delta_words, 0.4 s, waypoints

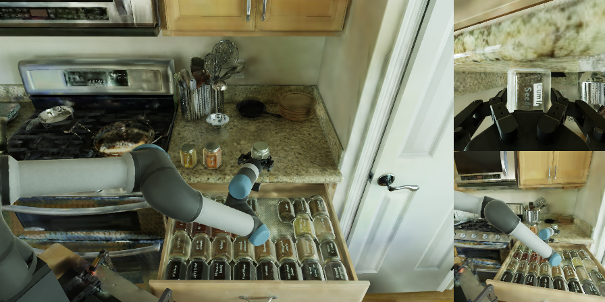R 139 869 1095, 34 23 91, -94 0 35, 74. Camera 917, 0 61 79, 100 0 0

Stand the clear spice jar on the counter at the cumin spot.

R down 3 tipaway 0 close 40
